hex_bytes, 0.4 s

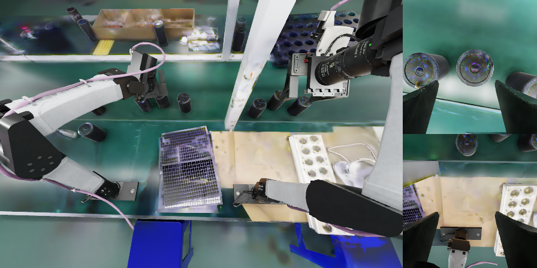R 276 323 247, -1 89 45, 100 2 -1, 87. L -227 501 414, -13 71 69, 99 2 16, 86. Camera 618, -1 93 37, 100 2 0

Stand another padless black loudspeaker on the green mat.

8008008008008008000007548889D58027FE802000
